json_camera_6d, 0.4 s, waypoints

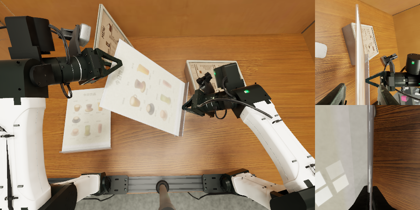R 102 9 631, -68 16 72, 72 35 60, 4. L -117 -109 469, 70 -24 67, 67 -11 -74, 34. Camera 793, 0 -34 -94
{"right": {"position": [0.102, 0.009, 0.631], "rotation": [0.160, -0.923, 0.349, 0.720, 0.351, 0.599], "gripper": 0.004}, "left": {"position": [-0.117, -0.109, 0.469], "rotation": [-0.253, -0.964, -0.085, 0.668, -0.110, -0.736], "gripper": 0.034}}

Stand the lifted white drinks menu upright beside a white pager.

{"right": {"position": [0.103, 0.009, 0.631], "rotation": [0.161, -0.923, 0.349, 0.721, 0.351, 0.597], "gripper": 0.000}, "left": {"position": [-0.108, -0.109, 0.487], "rotation": [-0.281, -0.959, -0.043, 0.671, -0.165, -0.723], "gripper": 0.034}}
